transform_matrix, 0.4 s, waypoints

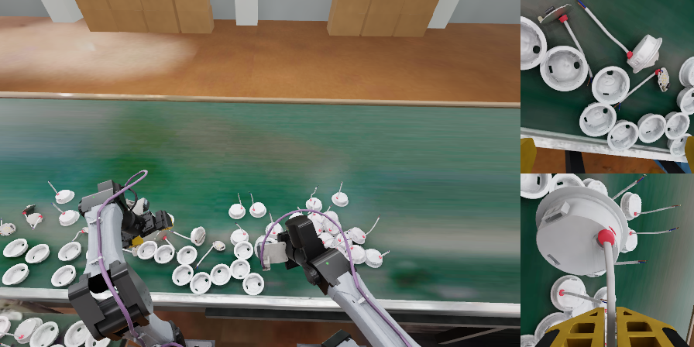R 271 -69 223, 60 36 -72, 71 18 68, 3. L 297 340 201, 24 -23 -94, 38 -87 31, 92. Camera -72 -12 902, 68 2 -74, 3 -100 1
right matrix: -0.375 0.709 0.597 0.271 0.916 0.184 0.356 -0.069 0.142 0.681 -0.719 0.223; gripper: 0.003
left matrix: 0.892 0.381 0.242 0.297 0.433 -0.873 -0.225 0.340 0.126 0.306 -0.944 0.201; gripper: 0.092

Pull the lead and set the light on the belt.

right matrix: -0.426 0.767 0.479 0.271 0.904 0.385 0.188 -0.076 -0.040 0.513 -0.857 0.197; gripper: 0.000
left matrix: 0.938 0.322 0.127 0.266 0.339 -0.929 -0.150 0.389 0.069 0.184 -0.981 0.157; gripper: 0.093
